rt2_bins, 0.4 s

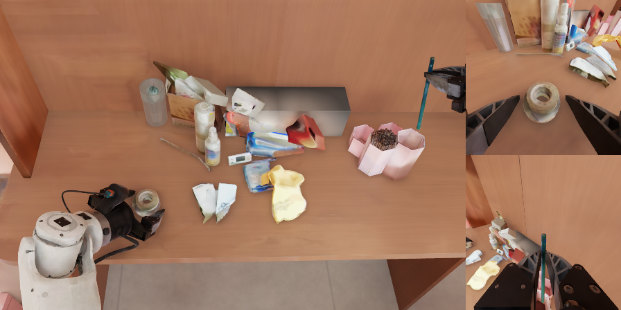R 593 -421 283, 71 58 -39, 64 -76 5, 6. L 477 141 13, 66 -47 -59, -57 -82 1, 79. Camera 3 -6 849, 59 -5 -81, -3 -100 4

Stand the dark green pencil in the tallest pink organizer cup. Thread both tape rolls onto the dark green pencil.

0 128 128 123 128 128 128 255 112 143 157 128 128 128 0
